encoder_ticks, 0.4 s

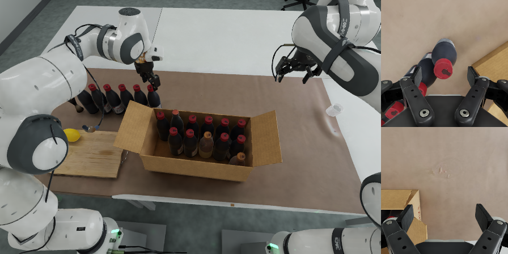R joints 3 -2 3 -95 -1 94 9, 550 -347 332, 0 -1 -100, -4 -100 1, 88. L joints 2 14 -24 -94 6 109 21, 615 241 208, 2 1 -100, -65 -76 -2, 75. Camera -7 -3 871, 52 5 -85, 7 -100 -1
2077,2027,2084,967,2040,3118,2152,88,2071,2203,1777,975,2118,3284,2286,75

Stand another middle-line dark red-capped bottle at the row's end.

2077,2027,2084,967,2040,3118,2152,88,2074,2107,1751,946,2067,3221,2282,88
